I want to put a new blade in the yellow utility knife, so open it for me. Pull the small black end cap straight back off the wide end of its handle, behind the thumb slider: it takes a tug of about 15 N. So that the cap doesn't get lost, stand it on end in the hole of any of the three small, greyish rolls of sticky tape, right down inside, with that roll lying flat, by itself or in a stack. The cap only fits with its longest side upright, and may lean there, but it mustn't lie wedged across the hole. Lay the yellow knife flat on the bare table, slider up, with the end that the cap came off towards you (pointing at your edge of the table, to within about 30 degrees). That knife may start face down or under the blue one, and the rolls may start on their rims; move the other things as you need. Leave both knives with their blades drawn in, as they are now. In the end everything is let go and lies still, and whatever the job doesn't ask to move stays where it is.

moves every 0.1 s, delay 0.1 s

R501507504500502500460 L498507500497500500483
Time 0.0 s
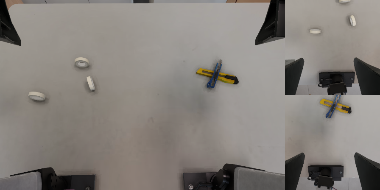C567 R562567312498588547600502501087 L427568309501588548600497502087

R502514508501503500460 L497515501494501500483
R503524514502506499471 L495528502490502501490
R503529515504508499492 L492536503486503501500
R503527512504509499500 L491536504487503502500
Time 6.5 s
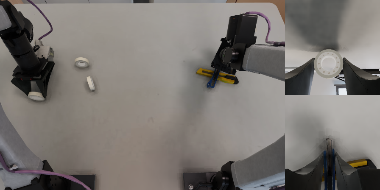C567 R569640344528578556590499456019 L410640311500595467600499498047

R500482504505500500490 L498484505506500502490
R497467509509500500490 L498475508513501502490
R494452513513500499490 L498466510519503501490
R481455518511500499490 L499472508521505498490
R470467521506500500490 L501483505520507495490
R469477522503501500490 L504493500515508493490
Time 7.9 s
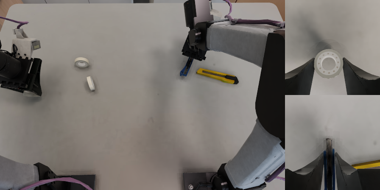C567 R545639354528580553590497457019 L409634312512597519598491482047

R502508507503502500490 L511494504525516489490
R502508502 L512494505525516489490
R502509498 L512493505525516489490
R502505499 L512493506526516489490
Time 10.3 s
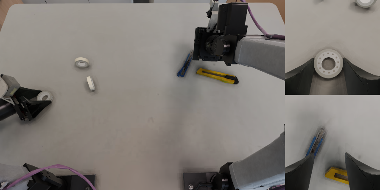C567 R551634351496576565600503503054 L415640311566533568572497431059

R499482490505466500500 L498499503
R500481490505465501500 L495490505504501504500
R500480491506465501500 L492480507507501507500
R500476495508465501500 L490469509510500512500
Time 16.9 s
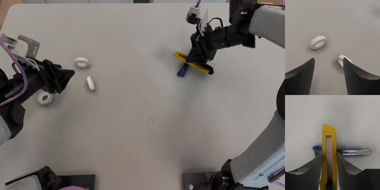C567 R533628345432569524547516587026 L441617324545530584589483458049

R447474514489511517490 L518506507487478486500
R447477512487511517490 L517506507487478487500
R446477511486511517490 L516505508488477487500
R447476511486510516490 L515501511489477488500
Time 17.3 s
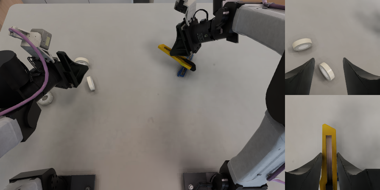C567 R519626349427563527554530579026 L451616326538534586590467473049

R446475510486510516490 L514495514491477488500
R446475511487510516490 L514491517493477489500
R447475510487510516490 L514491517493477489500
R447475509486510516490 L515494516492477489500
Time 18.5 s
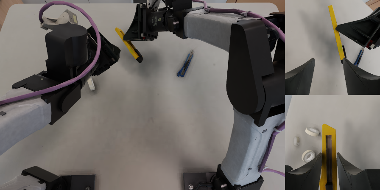C567 R482620358417545531555569546026 L474609333517547587577439518049

R479481506497503505490 L501504508497489498500
R481481506499503505490 L501504507498491499500
R480481507500502505490 L502504507498492499500
R480481506500502505490 L502505506498492499500
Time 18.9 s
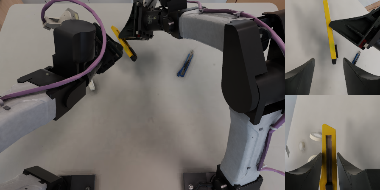C567 R479619359417544532555573540026 L476608335513548587574437523049

R480482505500502505490 L503505506498492499500
R481482505500502505490 L502505506498492499500
R484482504500501504490 L500505505498493500500
R486483504501500503490 L498506505499494501500
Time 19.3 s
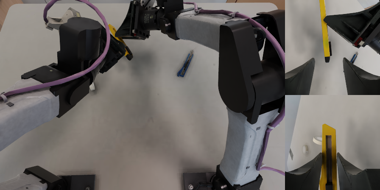C567 R476619360416543533554576537026 L478608335512549586571435527049

R488483504502500503490 L498506504499495502500
R488483503503499502490 L498507504499495502500
R488483502503499502490 L498507504500495502500
R489483503503499502490 L497506503500496502500
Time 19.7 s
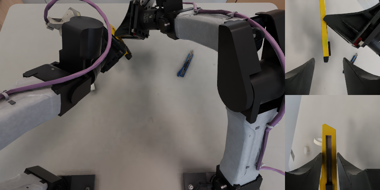C567 R475618360416543534554576536026 L478608336510550586571436529049

R491486501 L497502502
R495491501 L498500502
R498495500 L500500501
R500496501
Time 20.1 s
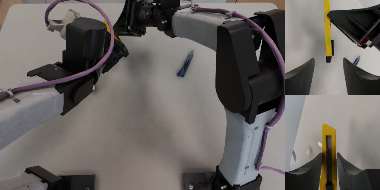C567 R473616361415541534552576538026 L477609336507550586571437531049

R500497500
R500497500
R500497500
R500498500
R500498500
R500498500
R500498500
R500498500
R500498500
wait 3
L503505501
L506509502
L510516502499499499500
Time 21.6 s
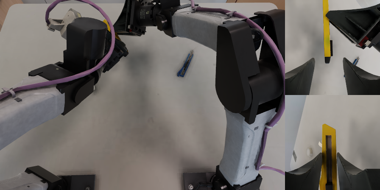C567 R473615361415541534552576538026 L478609337507549587571436530049

L511519503
L507520502498497500500
L503518501497496500500
L499512500498496500500
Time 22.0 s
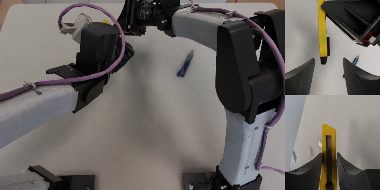C567 R473615361415541534552576538026 L482614338509550586570436530049

L498506500500496500500
L497503500500497500500
L496504499
L495504499
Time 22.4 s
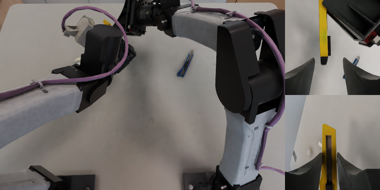C567 R473615361415541534552576538026 L483615339508550586569435531049

L495504499
L495504499499498501460
L496504499499498501460
L496504499499499501470
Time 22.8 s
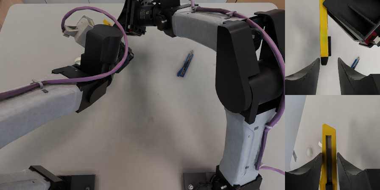C567 R473615361415541534552576538026 L483616339507550586569435532021

L498503499500499501490
L498503499500500501491
L498503499500500501491
L498503499
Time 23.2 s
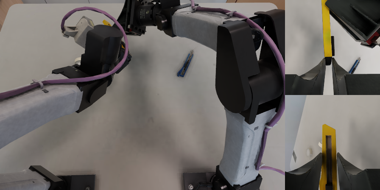C567 R473615361415541534552576538026 L483616339506550586569435532011

R499499500 L500503497
R499499501 L501503495
R497498503 L503504490
R496497506 L506504487
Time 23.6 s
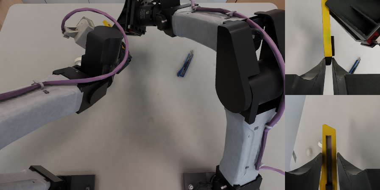C567 R473615361416542534553576537026 L483616338506549587569435532011

R494496509 L508504483
R493496512 L511505480
R494498514 L514507477497503499491
R495501518 L518511474496505499491
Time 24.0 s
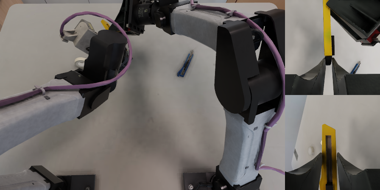C567 R471614360415542531552577538026 L482615337499546589568435534011

R497503520502503500490 L519513473494507499491
R499504523504505499490 L519514473493509498491
R501507523506508494490 L507512471489508499491
R504512522508510489490 L495512469485506501491
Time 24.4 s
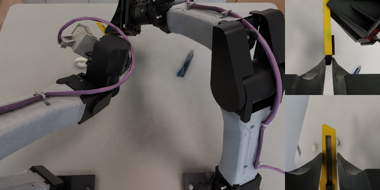C567 R468614358413542526549579538026 L480614335492545589567436538011

R507512526510512487490 L492510472486506501491
R513512533514515484490 L486505477487504501491
R520513537516516481490 L478502479487501501491
R524513540518517479490 L470498480488498502491
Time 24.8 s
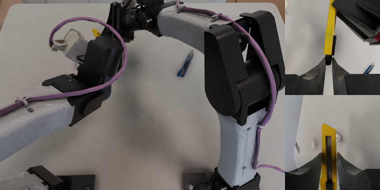C567 R463618352416549522554577535026 L473618328488557581569446548011

R529508546520517481490 L480493487493499501491
R535509547521518479490 L473487492495496502491
R526511527514513481490 L469484494495494503491
R516511514511509481490 L463482495494493504491
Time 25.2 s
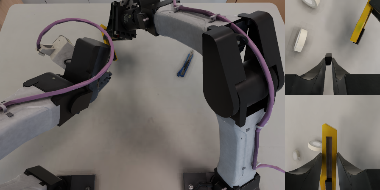C567 R467621360429559539571561536026 L462622321481568570569459559011

R511508508509506485490 L477477502500495501491
R506507505508505485490 L476475504500495501491
R506507504508506485490 L471477500498494503491
R507509504508507483490 L463478499496493504491
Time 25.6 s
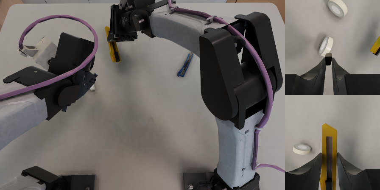C567 R470625360441566546581548535026 L451622317471574561566470569011

R507505505508505486490 L474478502500496502491
R508506505507506486490 L473478502499496503491
R509507506508506485490 L469478498497495504491
R509509505508507483490 L462478497496493505491
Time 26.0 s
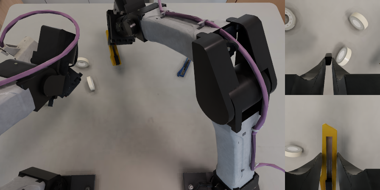C567 R470628359452571551588535533026 L440621314462577551561480576011

R507507505507505486490 L472480501499495504491
R508509505506506485490 L470483501498495505491
R510512505506506484490 L468486499496495506491
R509515505506506484490 L465488498495494506491
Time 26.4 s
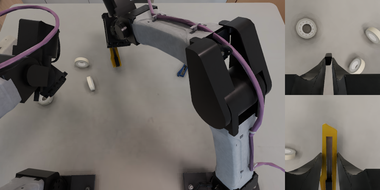C567 R470629359463574557592522531026 L429620312454578542555488582011

R509519503504506485490 L469489499496495506491
R509520504503505487490 L479488502498497504491
R510522505502504488490 L483490503499498504491
R510524504501504489490 L485493504500499503491
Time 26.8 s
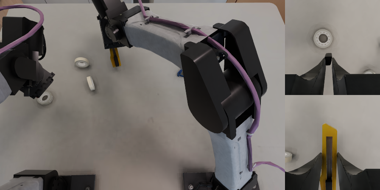C567 R470627358472573562595512528026 L421620309448579534551496586010

R509526503500503489490 L485494503500498503491
R508528502499503489490 L487495504500498503491
R507528501499502490490 L488496503500499503491
R507527502499502491490 L489496504500499503491
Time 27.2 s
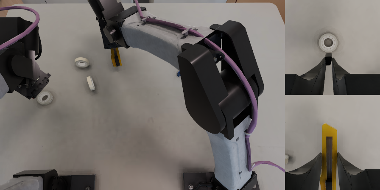C567 R471628359477573564596507526026 L417621309446578530549500587010

R507526502499502491490 L491495503
R507526502498502492490 L493499503
R507526501498501493490 L495500504
R506525502498501494490 L496501502
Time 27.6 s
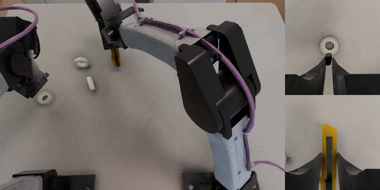C567 R471629359480574565597504525026 L416621309445578530548500587010

R506522501498501494490 L497501499
R504513501499500496490 L497499499
R502503501 L497499500
R500497501 L497498500
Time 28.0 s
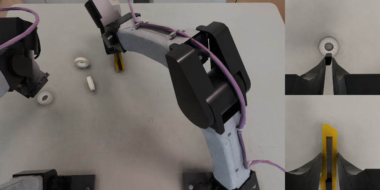C567 R473635359484576563597499525026 L415622310445578530548501587010

R500497501 L497498500
R499497501 L497499500
R499498500 L498499500
hold
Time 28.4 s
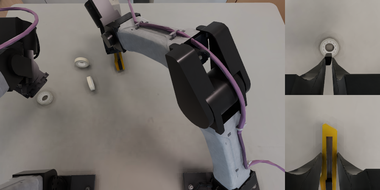C567 R473635359484576563597499525026 L415622310444577530548501588010

hold
hold
R500501499 L499507501501500500491
R500502499498500500490 L498515502502501500491
R500504499496500499490 L498526501502502500491
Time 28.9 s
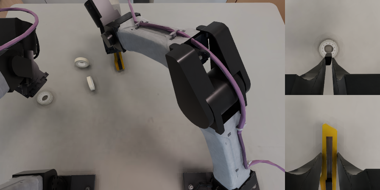C567 R473635359484576563597499525026 L414623310444576532548499588010

R499506500494499499490 L498531500501502500491
R498508501495499500490 L500526498
R499513500494499500490 L501517497498502499491
R500515499492499500490 L502510500
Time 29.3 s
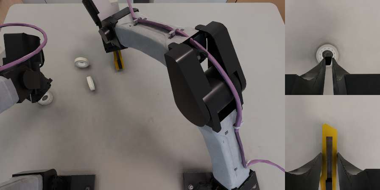C567 R472634359486578561597498526026 L413631311443575534549497587010

R499515500492498500490 L502506500
R498514500491498500490 L503505500
R500514501491499500490 L503504500
R501514502491499500490 L503503500
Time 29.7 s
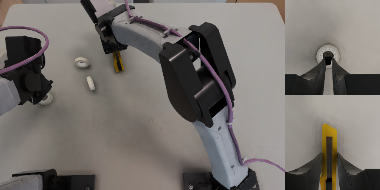C567 R471637358487583554596497527026 L413632311443574535549498587010

R502513503492499501490 L503503500
R503513503493500501490 L503503500
R504511503494500501490 L503504500
R504510502494500501490 L502505500498501499491
